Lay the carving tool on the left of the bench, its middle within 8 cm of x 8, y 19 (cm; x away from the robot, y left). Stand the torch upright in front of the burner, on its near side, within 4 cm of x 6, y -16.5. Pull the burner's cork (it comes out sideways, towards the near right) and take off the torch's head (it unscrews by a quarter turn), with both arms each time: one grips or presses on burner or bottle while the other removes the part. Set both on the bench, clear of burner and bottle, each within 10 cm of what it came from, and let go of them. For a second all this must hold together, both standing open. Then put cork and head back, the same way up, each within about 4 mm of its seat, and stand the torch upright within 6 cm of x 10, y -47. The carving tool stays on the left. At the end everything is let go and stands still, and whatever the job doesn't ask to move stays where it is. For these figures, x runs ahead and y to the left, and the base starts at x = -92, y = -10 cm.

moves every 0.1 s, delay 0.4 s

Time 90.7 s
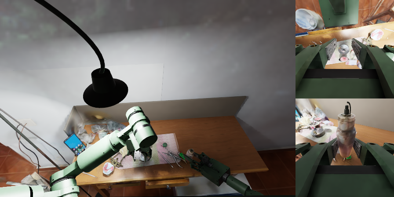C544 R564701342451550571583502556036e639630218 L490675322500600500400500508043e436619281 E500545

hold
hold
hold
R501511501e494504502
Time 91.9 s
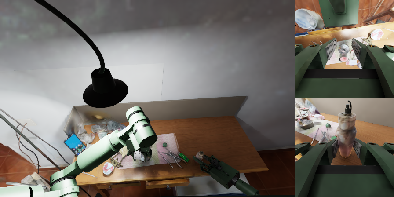C544 R572710342453550573584500554036e633631214 L490675322500600500400500508043e436619281 E500545

R500507500
R500506501
R500504501
R500502500
R500502500
R500501500500500500527
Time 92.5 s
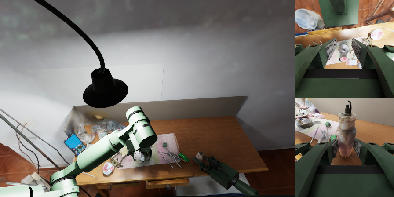C544 R572712342453550573584500554036e632632214 L490675322500600500400500508043e436619281 E500545

R500500500500500500527
R500500500500500500521
R501500500500500500505
hold
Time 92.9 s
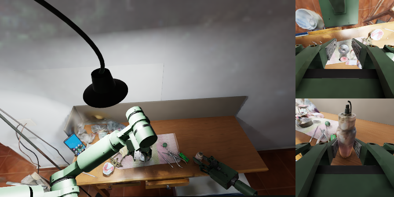C544 R572713342453550573584500554041e631632215 L490675322500600500400500508043e436619281 E500545

hold
hold
R502496496
R504492493
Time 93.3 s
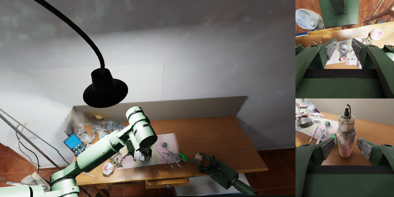C544 R573713342453550573584500554061e632632214 L490675322500600500400500508043e436619281 E500545

R505492493
R505492493
R505491492
R505491491
R503495494
R504494495
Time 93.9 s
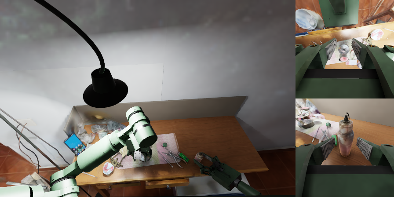C544 R574710339453550573584500554061e634630212 L490675322500600500400500508043e436619281 E500545

R505491493
R505491491
R503495494
R503494495
